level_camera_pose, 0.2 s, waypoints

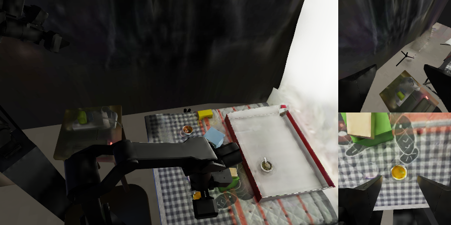R 95 705 267, 10 99 1, 10 0 -100, 65. L -400 477 740, 45 63 63, 81 0 -58, 86. Camera 769, 0 77 64, 100 0 0
R524676317510599501510500400065 L400619435545563563581500442086

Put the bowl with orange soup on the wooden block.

R524683317510600501509500400065
